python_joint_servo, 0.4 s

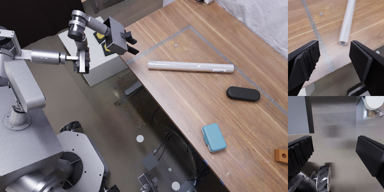R joints 119 -90 -58 -78 11 52 -9, 482 -411 -457, 23 0 -97, -3 -100 0, 72. L joints -24 92 -69 -96 -10 126 -25, 753 144 148, 59 -27 -76, -42 -91 0, 50. Base. Camera 466 -344 890, 22 31 -92, 82 -58 0
right.servo_j([2.070, -1.565, -1.006, -1.355, 0.187, 0.914, -0.155])
right.gripper.move(0.072)
left.servo_j([-0.420, 1.604, -1.202, -1.684, -0.175, 2.196, -0.441])
left.gripper.move(0.050)
base.move(0.000, 0.000, 0.000)

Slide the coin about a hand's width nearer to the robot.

left.servo_j([-0.419, 1.604, -1.202, -1.686, -0.175, 2.196, -0.441])
left.gripper.move(0.048)
base.move(0.006, -0.001, 0.000)
